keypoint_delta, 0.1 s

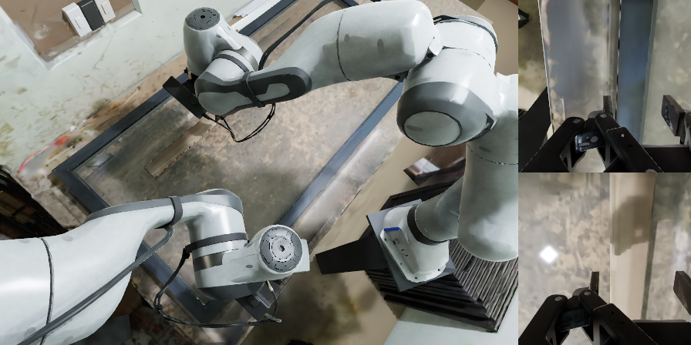R -75 767 498, -2 100 2, -75 -3 66, 71. L 74 777 56, -2 100 2, -75 -2 66, 51. Camera 868, 10 93 36, 99 -10 0

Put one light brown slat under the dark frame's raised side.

R501505500498500502504501496 L497508500494500503501500497
